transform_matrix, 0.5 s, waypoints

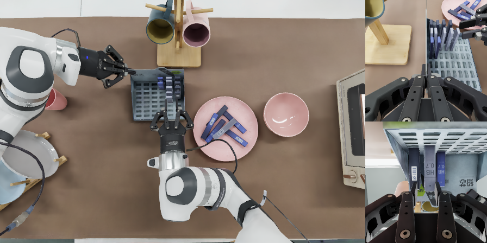R 587 33 98, 96 4 -26, -3 100 1, 31. L 683 157 130, 1 -77 -63, -100 -1 0, 3. Camera 439 -1 854, 12 0 -99, -1 -100 0
right matrix: -0.263 -0.033 0.964 0.587 0.004 0.999 0.035 0.033 -0.965 0.013 -0.263 0.098; gripper: 0.031
left matrix: 0.007 -1.000 0.011 0.683 -0.635 -0.013 -0.773 0.157 0.773 -0.002 -0.635 0.130; gripper: 0.003

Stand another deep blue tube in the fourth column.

right matrix: -0.363 0.000 0.932 0.564 0.025 1.000 0.010 0.035 -0.931 0.027 -0.363 0.124
left matrix: 0.010 -1.000 -0.001 0.682 -0.642 -0.006 -0.766 0.160 0.766 0.009 -0.642 0.126; gripper: 0.000
